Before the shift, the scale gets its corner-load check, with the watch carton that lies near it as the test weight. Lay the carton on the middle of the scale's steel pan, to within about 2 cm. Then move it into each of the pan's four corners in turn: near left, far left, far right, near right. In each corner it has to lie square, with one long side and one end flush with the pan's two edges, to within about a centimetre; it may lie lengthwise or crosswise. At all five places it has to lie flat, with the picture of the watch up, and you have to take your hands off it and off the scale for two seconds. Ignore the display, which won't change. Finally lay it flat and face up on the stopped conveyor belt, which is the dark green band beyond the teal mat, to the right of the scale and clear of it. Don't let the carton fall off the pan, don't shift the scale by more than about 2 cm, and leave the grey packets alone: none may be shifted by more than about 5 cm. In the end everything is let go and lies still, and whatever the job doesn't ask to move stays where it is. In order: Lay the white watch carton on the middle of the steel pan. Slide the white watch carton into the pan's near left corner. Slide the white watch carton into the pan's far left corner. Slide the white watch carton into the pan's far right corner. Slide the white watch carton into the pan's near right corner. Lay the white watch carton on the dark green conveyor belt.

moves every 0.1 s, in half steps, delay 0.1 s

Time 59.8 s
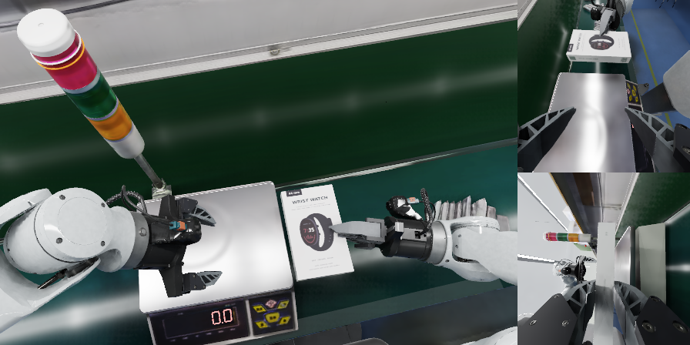C565 R534652292401500512501600504022e629590250 L483646282557581512517503401079e389583220

R522564582500504472490e490506541
R530582620504508464490e485512558
R535584653506512460490e477518571
R533574677504516460490e470524576
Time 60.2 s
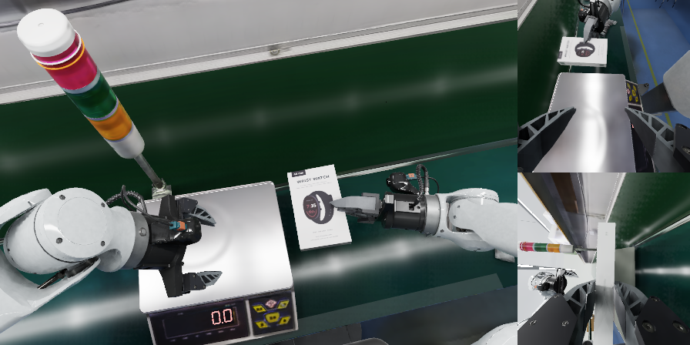C565 R540667314404523518525597504022e626592260 L483646282557581512517503401079e389583220

R527556692506520464490e462530577
R517540693504524472490e456536574
R511528678501526480490e453540568
R504516654500526486490e453540557
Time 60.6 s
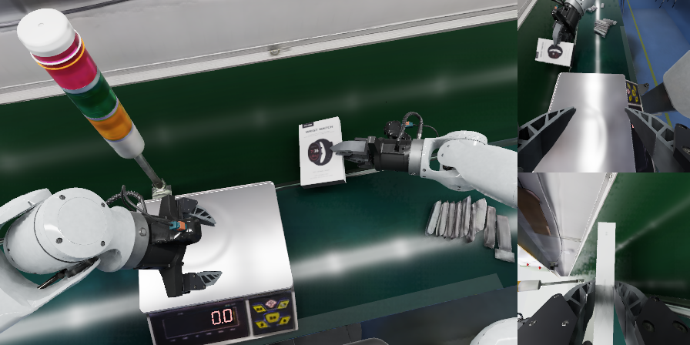C565 R544676353416542534545589500022e618598274 L483646282557581512517503401079e389583220

R501512622497522491490e459536544
R499510585494518497490e467530533
R500506551496512499490e479518519
R501506518e491508507
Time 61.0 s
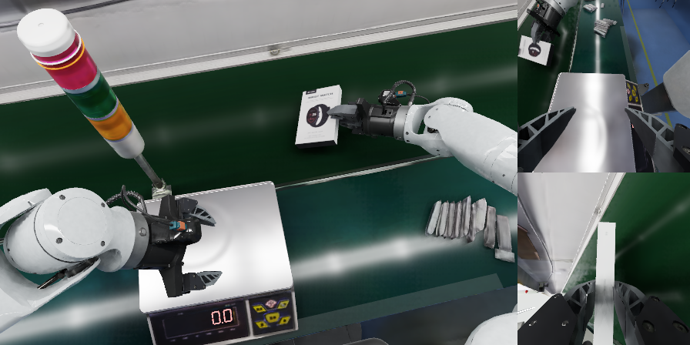C565 R544677372422546543548588492022e612603281 L483646282557581512517503401079e389583220

R503504505
R502504500
R502504502
R502504500
hold
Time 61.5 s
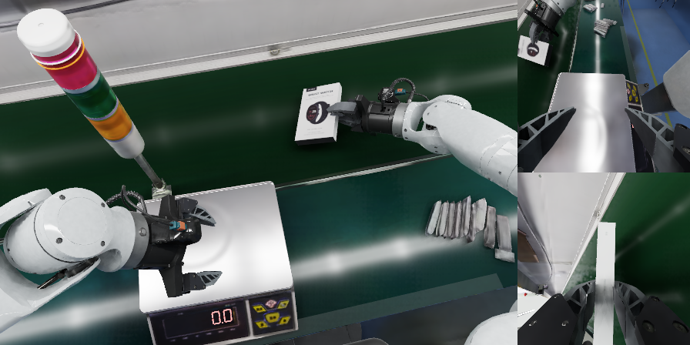C565 R544677372423546543548587492022e611604282 L483646282557581512517503401079e389583220

hold
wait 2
R500510500
R500518500
R500524500
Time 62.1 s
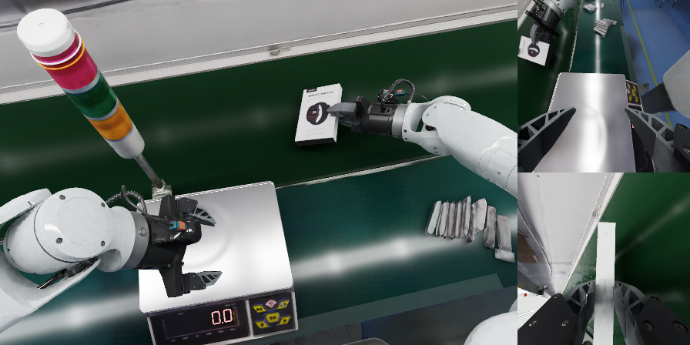C565 R544679373423546543548588491022e611605282 L483646282557581512517503401079e389583220

R500528500
R500526500
R500520498
R500512498500500500519
